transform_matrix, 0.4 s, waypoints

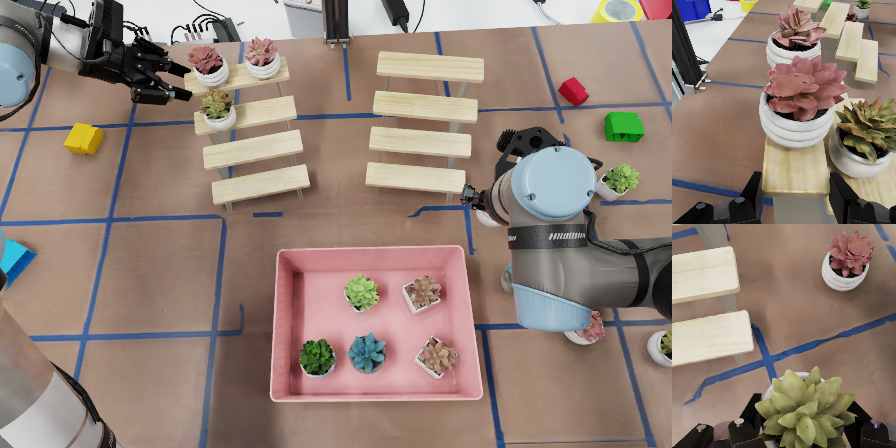R 496 -270 110, 35 -12 -93, -34 -94 0, 60. L 744 283 177, 13 -76 -64, -98 -17 0, 51. Camera 165 -18 802, 41 3 -91, -1 -100 -4
right matrix: 0.873 -0.337 0.352 0.496 -0.313 -0.942 -0.123 -0.270 0.373 -0.003 -0.928 0.110; gripper: 0.060
left matrix: 0.113 -0.985 0.132 0.744 -0.630 -0.174 -0.757 0.283 0.768 0.002 -0.640 0.177; gripper: 0.051

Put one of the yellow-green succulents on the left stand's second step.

right matrix: 0.926 -0.095 0.365 0.595 -0.090 -0.995 -0.031 -0.171 0.366 -0.004 -0.931 0.142; gripper: 0.020
left matrix: 0.112 -0.985 0.132 0.744 -0.631 -0.174 -0.756 0.283 0.768 0.001 -0.641 0.177; gripper: 0.011
